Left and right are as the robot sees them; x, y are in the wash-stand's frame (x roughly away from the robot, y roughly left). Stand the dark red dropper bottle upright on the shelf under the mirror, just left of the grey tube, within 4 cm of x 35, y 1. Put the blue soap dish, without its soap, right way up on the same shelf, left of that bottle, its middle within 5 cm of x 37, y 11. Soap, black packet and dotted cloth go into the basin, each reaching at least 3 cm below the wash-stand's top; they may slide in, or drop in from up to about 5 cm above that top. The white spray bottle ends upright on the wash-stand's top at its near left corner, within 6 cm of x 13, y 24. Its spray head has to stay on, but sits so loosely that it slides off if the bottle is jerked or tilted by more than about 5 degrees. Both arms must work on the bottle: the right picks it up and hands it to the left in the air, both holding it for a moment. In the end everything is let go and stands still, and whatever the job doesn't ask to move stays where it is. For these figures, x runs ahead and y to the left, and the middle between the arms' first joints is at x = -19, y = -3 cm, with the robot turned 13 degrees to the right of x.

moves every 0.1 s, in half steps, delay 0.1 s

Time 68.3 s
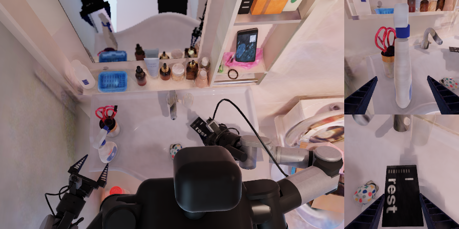C570 R536797341448567554571499570065e627719285 L421768302538512592592502462094e411707197

R474494483
R473494485500496500490
R473494485500496498526
R473494487498496498526
R481492494500496500522
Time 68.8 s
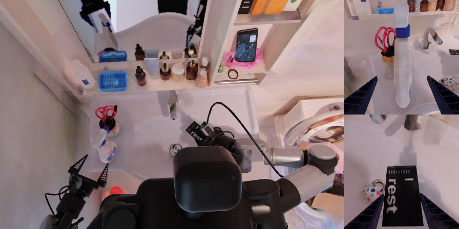C570 R530797336448569551570500572076e625721287 L421768302538512592592502462094e411707197

R496478502502498500505
R508466505
R517436508
R525416509
R513438509
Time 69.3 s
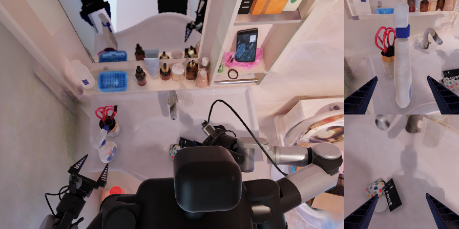C570 R532790335448570549570501572090e627716287 L421768302538512592592502462094e411707197

R499474508
R496492504
R495492506
R495492506
R495492506
R498496504
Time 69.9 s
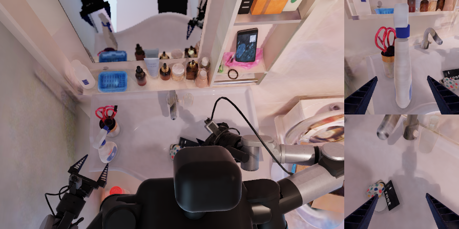C570 R533785335448569550569500572090e628710286 L421768302538512592592502462094e411707197

hold
hold
hold
hold
hold
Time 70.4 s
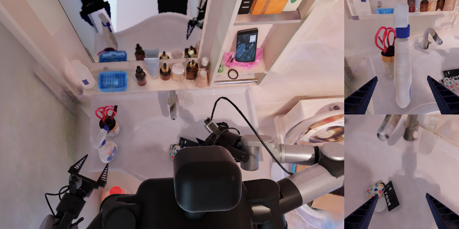C570 R533784336448569550569500572090e628710287 L421768302538512592592502462094e411707197

hold
hold
hold
hold
hold
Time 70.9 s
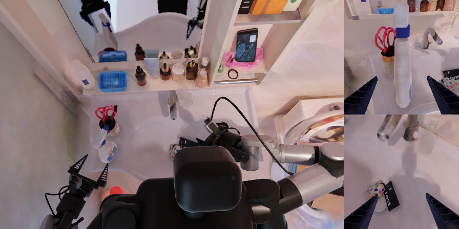C570 R533784336447569550569500572090e628710287 L421768302538512592592502462094e411707197

hold
hold
hold
hold
hold
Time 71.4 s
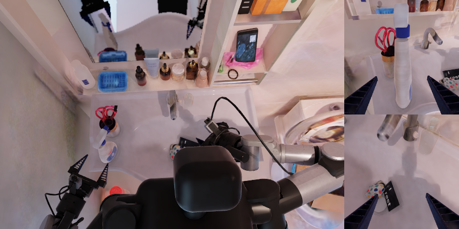C570 R533784336447569550569500572090e628710287 L421768302538512592592502462094e411707197

done
